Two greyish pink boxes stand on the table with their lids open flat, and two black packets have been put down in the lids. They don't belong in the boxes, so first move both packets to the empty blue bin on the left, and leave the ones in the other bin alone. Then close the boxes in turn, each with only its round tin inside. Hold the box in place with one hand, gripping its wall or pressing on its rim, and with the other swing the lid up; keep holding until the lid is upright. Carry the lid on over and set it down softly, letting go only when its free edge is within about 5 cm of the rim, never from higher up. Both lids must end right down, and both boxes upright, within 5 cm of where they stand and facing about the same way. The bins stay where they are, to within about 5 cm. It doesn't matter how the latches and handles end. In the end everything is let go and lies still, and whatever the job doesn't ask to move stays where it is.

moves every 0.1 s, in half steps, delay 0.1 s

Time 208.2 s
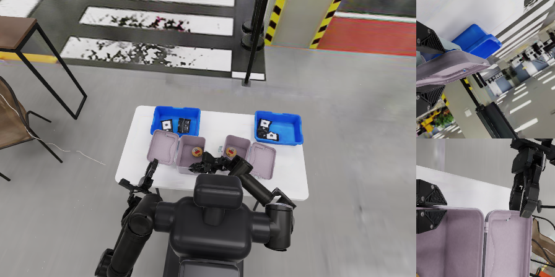C561 R482806368418557510510497599006e590764300 L431798379522507597555417493046e419752242

R502504498 L524436500510504536495e484476485
R502504498 L533440497510504536500
R502504498 L537446498510504536494
R502504498 L541450498510504536495
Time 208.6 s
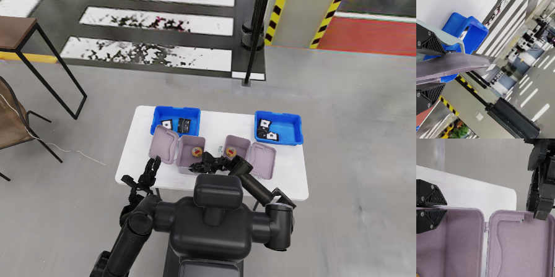C561 R482806368418557510510497599006e590764300 L437784379522506597578439486041e416747239

R502504498 L545456497508506536493
R502504498 L547460497508506536495
R502504498 L549466498508506536500
R502504498 L549470496508506536500
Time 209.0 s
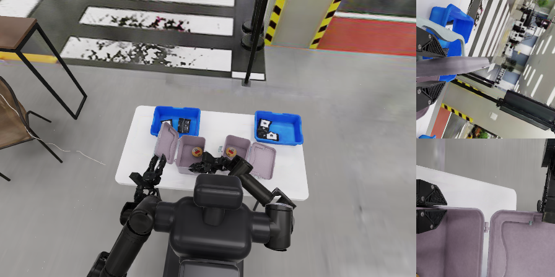C561 R482806368418557510510497599006e590764300 L445776378524507597591464480035e415745237

R502504498 L549476496508508536500
R502504498 L547482497507508532500
R502504498 L533490499505504519500
R502504498 L527492498504504515500
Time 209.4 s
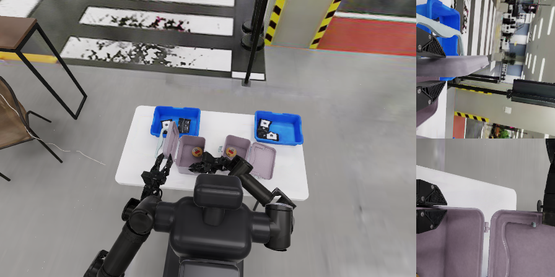C561 R482806368418557510510497599006e590764300 L454773377527508596596488474034e413744238

R502504498 L524494500503504517500
R502504498 L524492500503504517500
R502504498 L520494501504502513500
R502504498 L516494501504502511500
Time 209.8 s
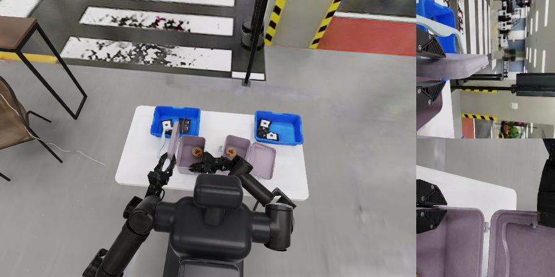C561 R482806368418557510510497599006e590764300 L459772377528509596596501472034e412744239

R502504498 L516496501502502511500
R502504498 L516494501502504511500
R502504498 L516494501502504511500
R502504498 L510496502503502507500
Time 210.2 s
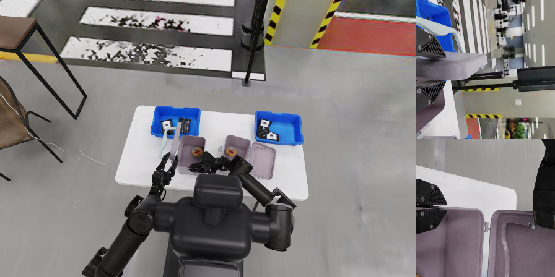C561 R482806368418557510510497599006e590764300 L462772377529510595595509470034e412744239

R502504498 L506496503
R502504498 L502496502
R502504498
R502504498
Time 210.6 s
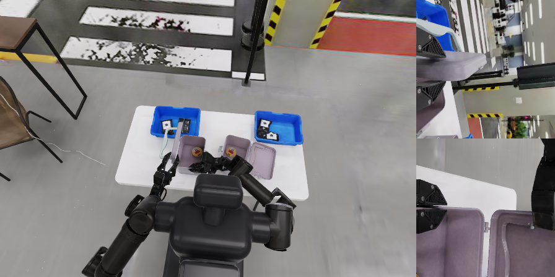C561 R482806368418557510510497599006e590764300 L463772377530510595595511469034e411744240

R502504498
R502504498
R502504498
R502504498
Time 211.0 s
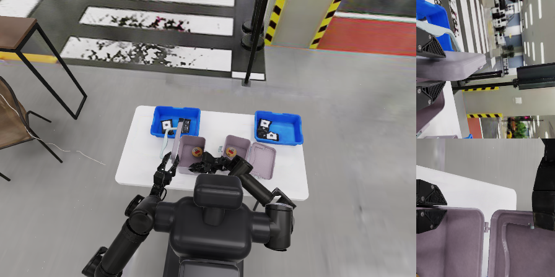C561 R482806368418557510510497599006e590764300 L463771377530509595595511470034e411744240

R502504498
R502504498
R502504498
R502504498
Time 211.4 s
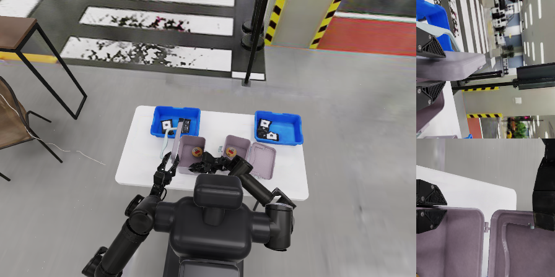C561 R482806368418557510510497599006e590764300 L463771377530509595595511470034e411744240

R502504498
R502504498
R502504498
R504500499500500500531 L508502499501502506500
R506496499500500500531 L516502499502502514500
R519468497500502502525 L527502498505504521500
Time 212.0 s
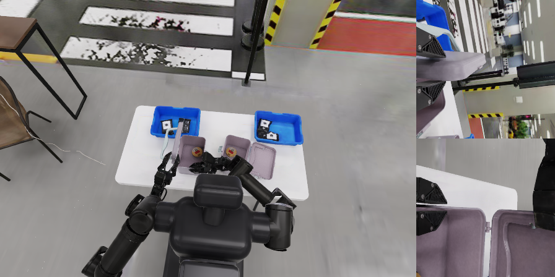C561 R482807368419557510510497599010e590764300 L463771377530510595594513469034e411744240

R527436496499502504510 L535502499506508525500
R537428498500510512500 L541508498507510530505
R539432498499518520500 L543510499509510534505
R546454491494526523500 L545514497507510533507
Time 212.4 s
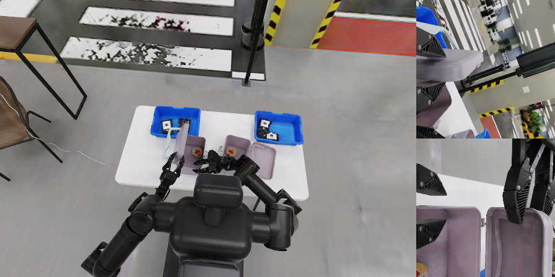C561 R489797367417554514516499599035e596763295 L471773377533512594587536465036e408745244

R548464491494528525500 L543514499509510534505
R551476486492528527500 L541516496509512534506
R555482488494530527500 L539520496509512534500
R557490487494530527506 L537522496509512534500
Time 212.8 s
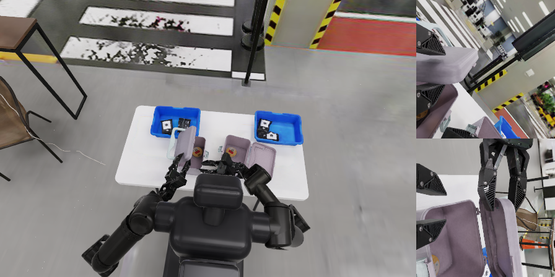C561 R497792366413542526532507595035e600764280 L478776376536514592574557463041e406747249

R557492485492530527506 L535526494509514534500
R557496485492530527508 L532530493509514534500
R557496487492530527505 L528532492509514534500
R559502487492532525506 L526534492509514534500
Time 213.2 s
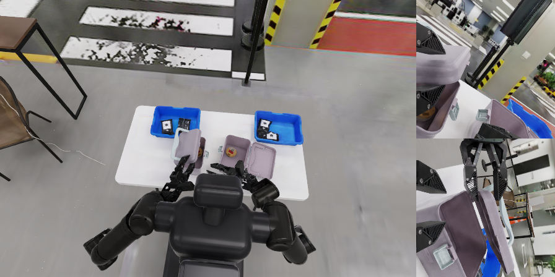C561 R510790363414526545550521584042e600762258 L486781375541518590550578462044e403749257

R558504489492532525500 L526534492509514534500
R559506487492530527506 L523534494509514534500
R560506489492532527500 L519534493509514532500
R561508487492532525506 L513532492510512528500
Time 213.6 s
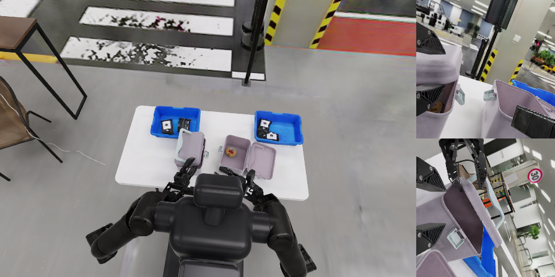C561 R521791360422514561562536570048e595760243 L491787374545522587524590465044e402750262

R561508487492532525500 L510532489508512526500
R560508489492532525506 L503524484505508519500
R560508489494532525500 L497516479502506512500
R560508489494530525506 L494510473
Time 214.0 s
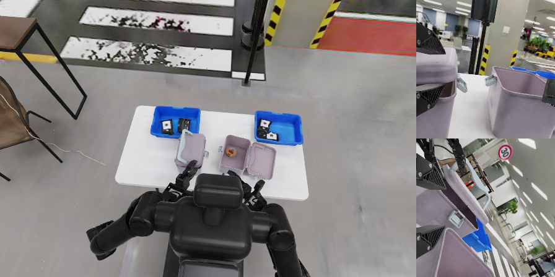C561 R533793358436505577567552553053e588757232 L492792371547524585507595469044e401750264

R560510489492530525500 L493506470e495486479
R562510490494532525506e484486475 L491494466e492480476
R562510490494532525500e491486480 L492486464496500499500
R555514486492530525506 L507478471484504499500
